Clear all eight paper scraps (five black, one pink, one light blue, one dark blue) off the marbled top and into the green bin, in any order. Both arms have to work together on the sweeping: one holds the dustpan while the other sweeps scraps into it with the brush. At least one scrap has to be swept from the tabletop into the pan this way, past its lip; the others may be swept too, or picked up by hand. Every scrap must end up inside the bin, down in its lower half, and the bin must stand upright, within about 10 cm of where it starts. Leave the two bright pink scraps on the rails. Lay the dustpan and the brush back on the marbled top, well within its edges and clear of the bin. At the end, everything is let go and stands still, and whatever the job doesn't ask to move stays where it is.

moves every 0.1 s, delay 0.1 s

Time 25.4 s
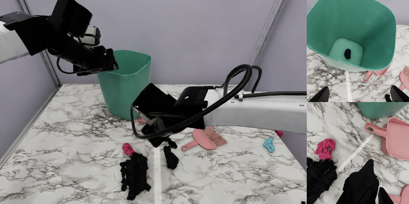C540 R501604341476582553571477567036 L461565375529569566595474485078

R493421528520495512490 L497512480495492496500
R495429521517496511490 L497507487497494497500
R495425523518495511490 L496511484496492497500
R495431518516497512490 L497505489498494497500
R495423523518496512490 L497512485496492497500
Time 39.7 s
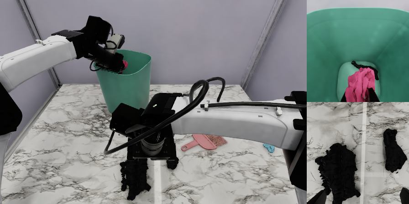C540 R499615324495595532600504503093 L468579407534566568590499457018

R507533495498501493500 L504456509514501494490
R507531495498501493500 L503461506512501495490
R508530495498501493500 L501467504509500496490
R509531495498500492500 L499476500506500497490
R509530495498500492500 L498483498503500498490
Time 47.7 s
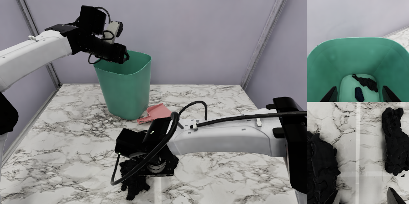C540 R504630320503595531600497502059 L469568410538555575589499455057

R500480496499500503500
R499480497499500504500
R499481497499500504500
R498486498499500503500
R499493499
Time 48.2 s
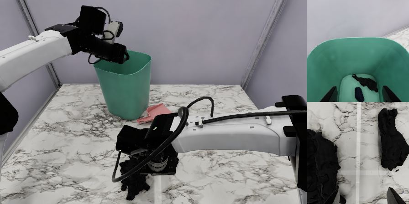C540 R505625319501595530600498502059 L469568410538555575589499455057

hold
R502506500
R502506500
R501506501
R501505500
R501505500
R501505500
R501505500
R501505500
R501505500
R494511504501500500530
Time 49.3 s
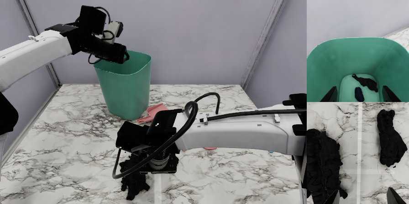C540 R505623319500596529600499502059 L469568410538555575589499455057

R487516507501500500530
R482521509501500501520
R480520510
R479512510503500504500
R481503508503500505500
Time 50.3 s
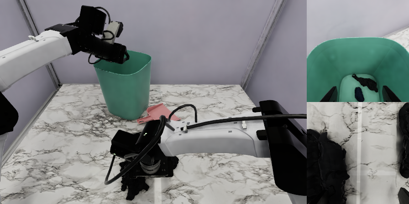C540 R500633320502596529600498502088 L469568410538555575589499455057

R492507505501500501500
R494507504
R495506503
R497505503
R498504502
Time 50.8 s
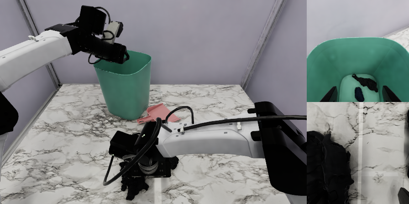C540 R498635321500596529600499502088 L469568410538555575589499455057

R498504502
R498504502
R498503502
R498501502
R497496502
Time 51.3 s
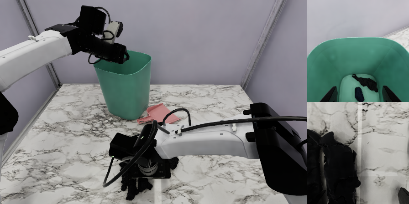C540 R499637321502596529600497502088 L469568410538555575589499455057

R497494502
R498495502
R499496502
R499495502
R499496501
R500496501
R500497501
R500497501
R501499501501500499460 L499488494501500500518
R501501501501500499460 L498477489501500499518
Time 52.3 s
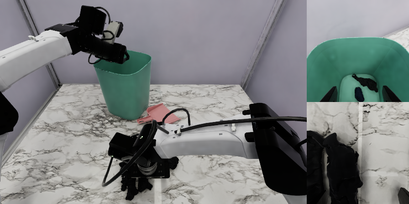C540 R498637321501596529600498502082 L469568410538555575589499455059

R501501500500500499460 L496471476500500499512
R501502500500500499460 L494462464
R501502500500500499460 L495463466501500498500
R501502499500500499473 L493464458500499497500
R501502499500500499473 L495470454499500497500
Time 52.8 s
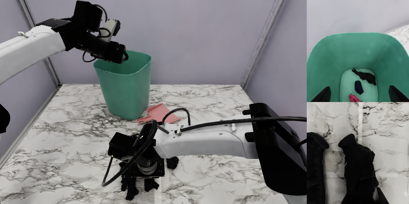C540 R498637322501595530600498502027 L467564404538557573589499455074

R501502499500500499473 L495486448496500498500
R501502499 L494492445494500498500
R501502499 L493495446494499498500
R501502499 L493497447494499497500
R501490499 L493502449494498497500
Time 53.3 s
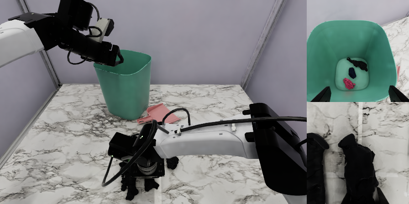C540 R498636322501595530600498502027 L465562387539561569589495454074

R500478500500500500490 L493507450493498497500
R500464500 L494508455493498497500
R502455499 L494509459494498497500
R505453497 L495508466495498497500
R507451502501500501490 L496509468494498497500
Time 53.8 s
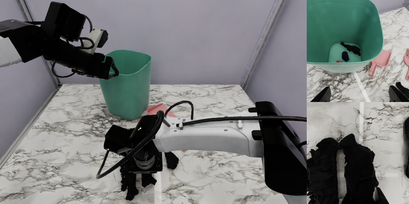C540 R495628322500595531600499502027 L463567371540566563589489455074

R508449507502500504490 L498508471494498497500
R507444511503499506490 L498509470494499497500
R506451512503500506490 L498507475495499498500
R505451519506499509490 L499508474494499498500
R506455522507499511490 L500509472493498497500
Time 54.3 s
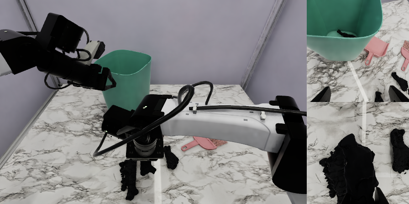C540 R495614325496594533600504501027 L462572363540570559589484458074

R505455526508499513490 L500514469492499497500
R503452531510499516490 L501517466490498497500
R501452534512499517490 L502517467490498496500
R500456532512499517490 L502516469490497496500
R498455532512499517490 L503518469489497497500
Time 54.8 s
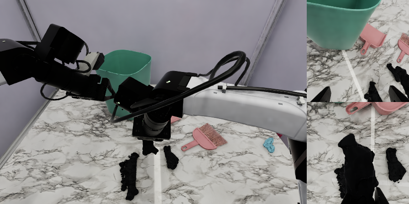C540 R497600334484590541598517501027 L462578354541575552590478461074

R497454533513499518490 L504518470488496497500
R496453533513499518490 L505518470488496497500
R496451533513498518490 L505519470487496498500
R495449533513498519490 L506519471486495499500
R494448532513497519490 L506518471486494500500
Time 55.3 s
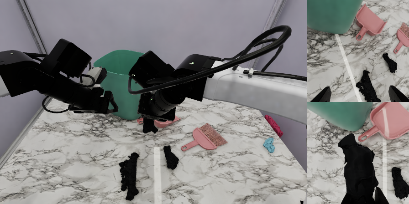C540 R498587346471580552594533503027 L465586346541581543590472468074

R492446531512497520490 L508521472486493501500
R489443530512496520490 L509525473485492503500
R487440529512495521490 L509530475484492505500
R487447521511495518490 L505525482487493506500
R486449522511494518490 L506523484489492507500
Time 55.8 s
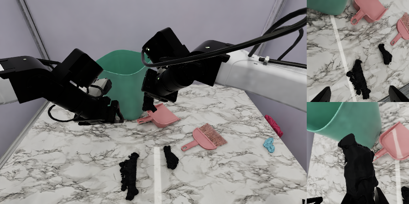C540 R497575358460569561588546505027 L469592338539586533592467478074

R485450523511494518490 L508518484491491508500
R483444528512494520490 L512517484492491510500
R481442533514495522490 L515517485494490512500
R478448535514494522490 L514517487495489513500
R476460534513494519490 L512517488497489514500
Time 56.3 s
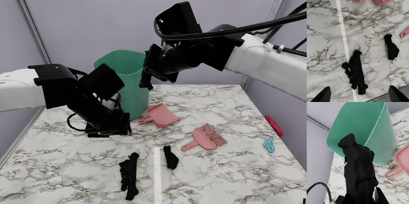C540 R496558367449553567579561512027 L476601332528593524596474488074

R474465536513494519490 L512518488500489515500
R473463537514494520490 L513520489502489517500
R476464531513494519490 L509517491503490515500
R477461532515494520490 L508521492505491515500
R477460533516494522490 L506525493507491515500
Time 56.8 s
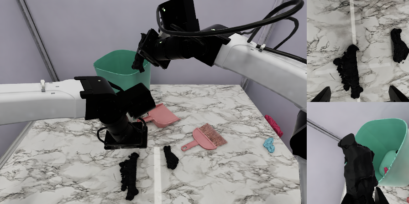C540 R490550380441537572567571519027 L485609327513596524599488496074

R476462538517495524490 L502527496507493512500
R476467540518495525490 L499528497506495509500
R481473529514495521490 L494518501505496506500
R483481522512495518490 L493515503505496504500
R485483516511495515490 L493515503504497504500
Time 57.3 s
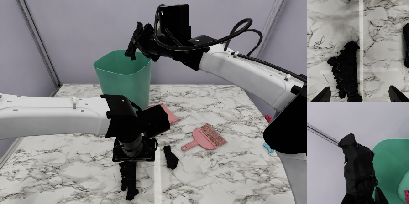C540 R484547393436516575554579528027 L488619325503596527600497500074

R486483514511495515490 L492518502503498504500
R489484512510495512490 L492516502502499505500
R492490509507495509490 L493514502502499505500
R494492506506495507490 L494512501503499504500
R494491503506495506490 L493512500503499504500
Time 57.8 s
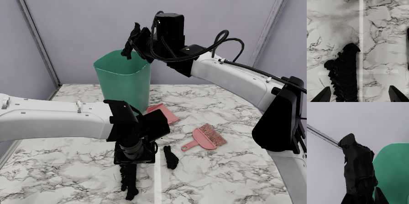C540 R481549398434508575547582532027 L488623325503596528600497501074

R494493502505496506490 L491511500502499505500
R494497502504496505490 L491510501502499505500
R493502503503496504490 L492509501502499505500
R493506504503496503490 L492511500502499505500
R493508504502496502490 L491510500502499505500
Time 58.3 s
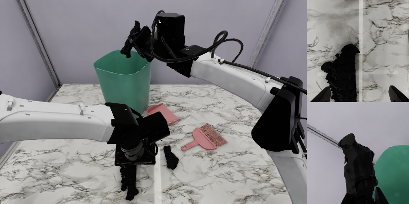C540 R481547398434505575545583534027 L488625325503596528600497501074

R493506503503496502490 L490509500502499505500
R494504502503496502490 L491507500502499505500
R495502502503496503490 L491506499502499505500
R495501502503496503490 L491505499502499505500
R495501501503496503490 L490505499502499505500
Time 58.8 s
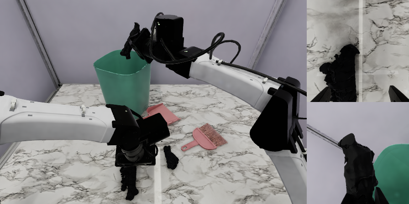C540 R480549399434506575545583534027 L488626325503596528600497501074

R496501501503496502490 L491505500502499505500
R497500501502497502490 L493503500501499504500
R498497501 L496502500
R499496500 L498500499
R500496499 L499499498
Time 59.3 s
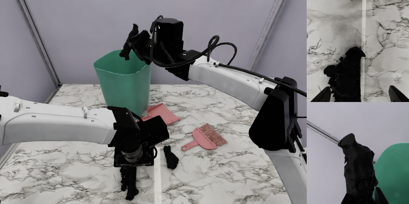C540 R479550400431503573542583537027 L486627326499595531600500503074

R501496499 L499499498
R501497500 L500499498
R501497500
R501498500
R501498500
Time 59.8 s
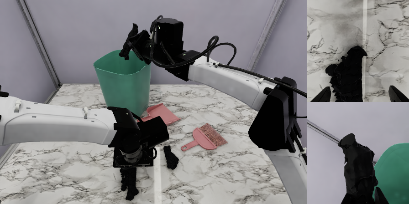C540 R479550399431503572542583537027 L486628326498595530600501503074

R501498500
R501498500
R501498500
R501498500
R501498500
R501498500
R501498499
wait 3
R502487502504501502490 L502506501
R504473504507501504490 L503514502501500499500
R505468509510501506490 L502521502
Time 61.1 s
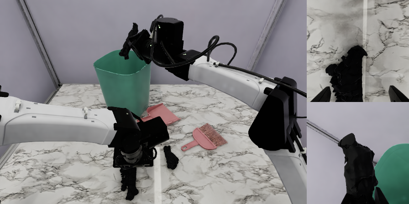C540 R479548399431501572541583538027 L486628326498595530600501503074

R505473514511502505490 L501528502
R501500516507502501490 L500526501
R496521516504501498490 L501520502
R494530513501501496490 L502513502
R494527510501500497490 L501510501
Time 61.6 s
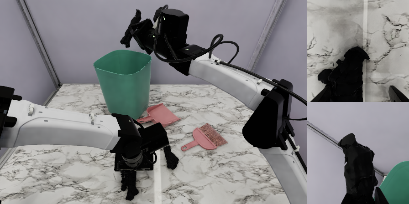C540 R481540403433491574538582544027 L486634326498595530600501503074

R495524508501500497490 L499510501
R496522508 L498511500
R496522508501500497490 L498511500
R495523508500500497490 L498511500
R495522507500500497490 L498510500
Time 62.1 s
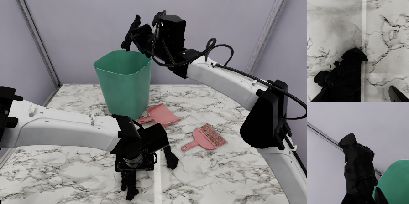C540 R480544405433492574539581544027 L486634326499595531600500503074

R496519506 L497512500
R497515505 L497513500
R497512504 L497513500
R497512504 L497511500
R497512503 L498509500
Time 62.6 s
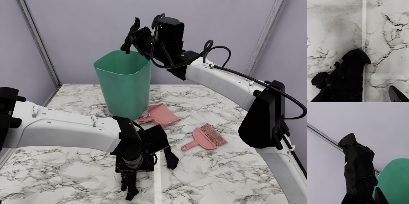C540 R480546406433494574540581543027 L486636326499595531600500503074

R498511503 L498508500
R498509502 L498507500
R499505501 L499505500
L500502501
hold
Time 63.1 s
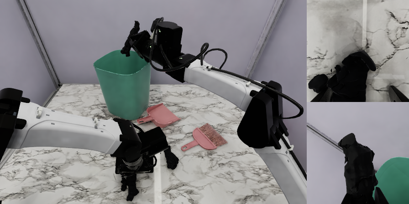C540 R479550407433494574541580543027 L486638326499595531600501503074

R500498499
R500497499
R500497499
R500498499
R500498499
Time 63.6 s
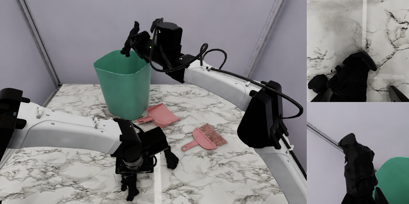C540 R479550407433494574541580544027 L486638326499595531600500503074

R500498499
R500498500
R500498500
R500497499
R500498499
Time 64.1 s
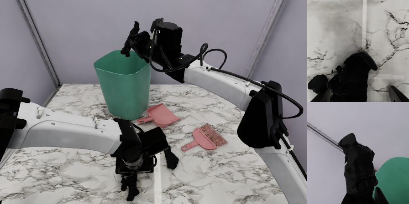C540 R479550407433494574541580544027 L486638326499595531600500503074

R500498499
R500498500
R500498500
R500498500
hold
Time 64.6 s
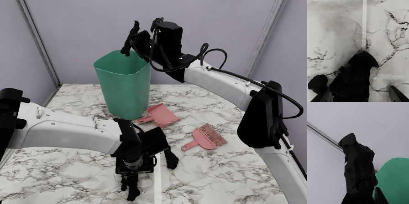C540 R479549407433493574541580544027 L486638326499595531600500503074

R500503500
R500503500
R500503500
R500503500499500499540 L499500500500500500460
R500503500499500499540 L499500500500500500460
R500502500500500500536 L499500499500500500460
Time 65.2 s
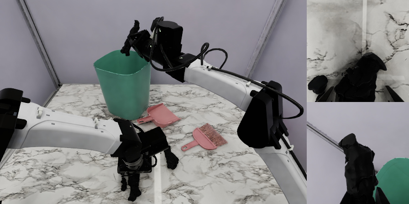C540 R479549407433494574541580544046 L486638327498595532600501503050

L500500498499500500462
L500501498499500500463
L500500498499500500463
L500501498
R505489495 L500491498
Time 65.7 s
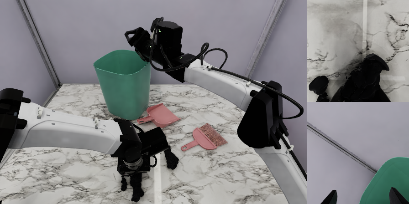C540 R479549407433494574541580544065 L486638327498595532600501503038

R511477490 L500481498
R518469483498501500500 L500466498
R526456475496501500500 L501451499
R530446471496501500500 L504443500
R533446468496501500500 L505436504502502495490
